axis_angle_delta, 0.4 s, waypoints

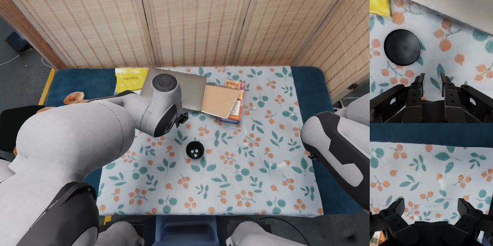R 335 -436 202, 0 1 -100, -100 -5 0, 85. L 450 50 95, 0 0 -100, 15 -99 0, 24. Camera 144 -13 896, 36 1 -93, 0 -100 -2

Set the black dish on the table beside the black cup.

right gripper: 8.5
left position: 3.0 2.4 -2.0; rotation: 0.01 0.05 -1.00 4.2; gripper: 2.4
